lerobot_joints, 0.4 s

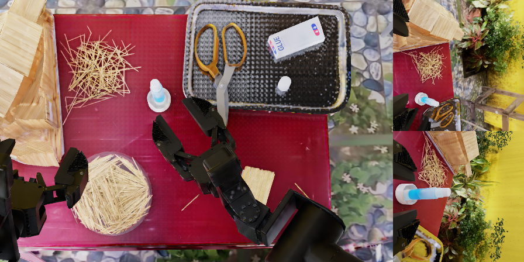R joints -16 -27 62 -88 -28 -6 -21, 456 42 66, 81 52 -27, 55 -84 2, 45. L joints 21 16 18 -160 46 81 17, 367 226 236, 78 -13 -61, -16 -99 1, 82. Camera 175 4 1108, 23 0 -97, -1 -100 0
{"right_j1.pos": -15.7, "right_j2.pos": -27.0, "right_j3.pos": 62.5, "right_j4.pos": -87.5, "right_j5.pos": -27.8, "right_j6.pos": -6.0, "right_j7.pos": -21.4, "right_grip.pos": 55, "left_j1.pos": 21.0, "left_j2.pos": 15.9, "left_j3.pos": 18.4, "left_j4.pos": -160.4, "left_j5.pos": 46.5, "left_j6.pos": 80.5, "left_j7.pos": 16.8, "left_grip.pos": 100}

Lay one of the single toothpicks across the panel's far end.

{"right_j1.pos": -31.1, "right_j2.pos": -40.0, "right_j3.pos": 63.2, "right_j4.pos": -115.4, "right_j5.pos": -45.6, "right_j6.pos": 39.2, "right_j7.pos": -12.4, "right_grip.pos": 13, "left_j1.pos": 21.0, "left_j2.pos": 15.9, "left_j3.pos": 18.4, "left_j4.pos": -160.4, "left_j5.pos": 46.5, "left_j6.pos": 80.5, "left_j7.pos": 16.8, "left_grip.pos": 100}
